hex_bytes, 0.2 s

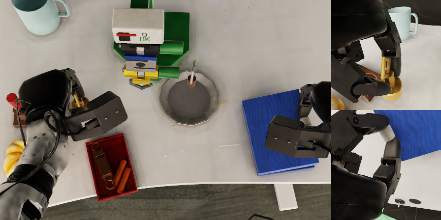R 254 707 237, -6 100 -2, -14 1 99, 17, tips 4 71 129, 2 96 125, -44 44 62. L -164 723 280, 12 98 14, 10 13 -99, 14, tips 18 -71 128, 17 -89 131, -33 -36 59. Camera 777, 0 94 35, 100 0 0

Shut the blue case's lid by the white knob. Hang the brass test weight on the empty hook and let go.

78A7F18D5800800800FFF8008008008008008008008008008E17E984C7C883A99BFFF800800800800800800800800800
